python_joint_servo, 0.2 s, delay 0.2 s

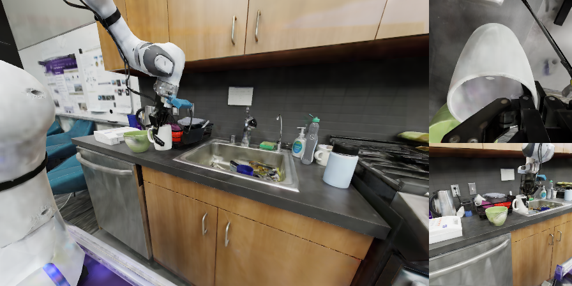R joints 4 -13 -2 -142 22 123 -112, 425 79 292, -8 30 -95, -98 -19 3, 9. Camera -47 -371 422, 90 32 -28, 35 -94 3
arm.servo_j([0.078, -0.222, -0.043, -2.475, 0.388, 2.149, -1.951])
arm.gripper.move(0.009)

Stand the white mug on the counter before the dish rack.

arm.servo_j([0.103, -0.080, -0.037, -2.442, 0.437, 2.223, -2.073])
arm.gripper.move(0.000)
